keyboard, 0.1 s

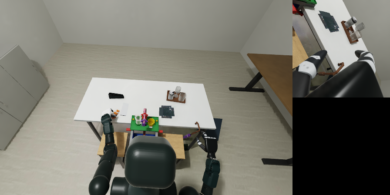R 421 929 394, -31 38 87, 48 -73 49, 51, tips 10 62 189, 26 129 188, 7 87 132, -14 98 127, -34 112 121. L -277 1087 667, 44 79 43, -69 -1 72, 47, tips 9 94 187, -1 144 196, 15 94 146, 37 102 140, 57 114 132. Camera 1134, 2 78 62, 100 -2 0

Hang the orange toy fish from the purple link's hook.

R> z3 L> a3 w2 q1 l1 z5
